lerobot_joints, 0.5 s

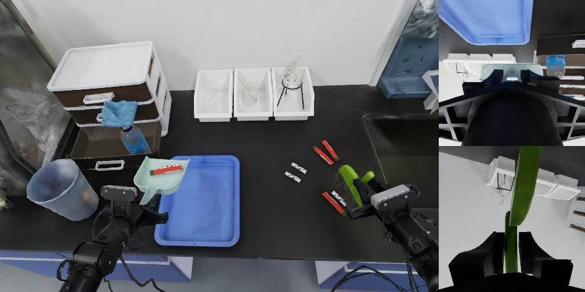R joints -27 74 -26 -67 -50 34, 340 -299 214, 93 31 -21, -35 92 -17, 16. L joints -6 50 -33 -4 23 0, 273 259 220, 82 -11 -56, 10 99 -6, 26. Camera -8 -4 852, 58 11 -81, 7 -99 -9
{"right_j1.pos": -27.3, "right_j2.pos": 73.6, "right_j3.pos": -25.9, "right_j4.pos": -67.1, "right_j5.pos": -49.7, "right_j6.pos": 34.3, "right_grip.pos": 19, "left_j1.pos": -6.5, "left_j2.pos": 49.5, "left_j3.pos": -33.3, "left_j4.pos": -3.6, "left_j5.pos": 23.2, "left_j6.pos": -0.3, "left_grip.pos": 31}

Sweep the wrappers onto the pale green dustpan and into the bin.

{"right_j1.pos": -27.8, "right_j2.pos": 75.9, "right_j3.pos": -25.2, "right_j4.pos": -61.6, "right_j5.pos": -48.6, "right_j6.pos": 29.3, "right_grip.pos": 12, "left_j1.pos": 6.2, "left_j2.pos": 50.2, "left_j3.pos": -42.4, "left_j4.pos": -3.3, "left_j5.pos": 32.0, "left_j6.pos": 0.8, "left_grip.pos": 0}
